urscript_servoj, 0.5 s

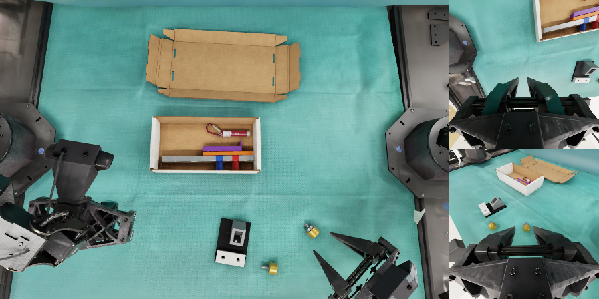R joints 68 22 30 -53 78 144, -198 -208 57, 60 60 -53, 70 -71 0, 45. L joints -33 -6 30 9 71 -119, -133 215 124, 17 -2 -99, -15 -99 0, 21. Camera -130 9 684, 20 -2 -98, 1 -100 2
servoj([1.1898, 0.3821, 0.5288, -0.9274, 1.3538, 2.5212]) # right
rq_move(100) # right
servoj([-0.5797, -0.1044, 0.5258, 0.1625, 1.2317, -2.0765]) # left
rq_move(183) # left

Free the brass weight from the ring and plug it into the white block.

servoj([1.1806, 0.3947, 0.5481, -0.9513, 1.3623, 2.5372]) # right
rq_move(97) # right
rq_move(186) # left
